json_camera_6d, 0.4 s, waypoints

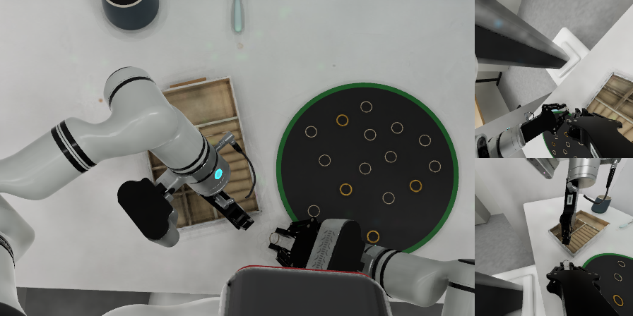R 66 124 1014, -59 -9 80, 40 -89 19, 18. L 7 88 989, 42 44 80, -57 -55 61, 10. Camera 1067, 0 -20 -98
{"right": {"position": [0.066, 0.124, 1.014], "rotation": [-0.701, -0.438, -0.563, 0.404, -0.894, 0.192], "gripper": 0.018}, "left": {"position": [0.007, 0.088, 0.989], "rotation": [-0.703, 0.711, -0.017, -0.573, -0.552, 0.605], "gripper": 0.010}}

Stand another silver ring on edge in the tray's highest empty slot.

{"right": {"position": [0.054, 0.127, 1.011], "rotation": [-0.630, -0.440, -0.640, 0.435, -0.883, 0.178], "gripper": 0.014}, "left": {"position": [0.019, 0.107, 0.993], "rotation": [-0.522, 0.844, -0.125, -0.637, -0.288, 0.715], "gripper": 0.010}}
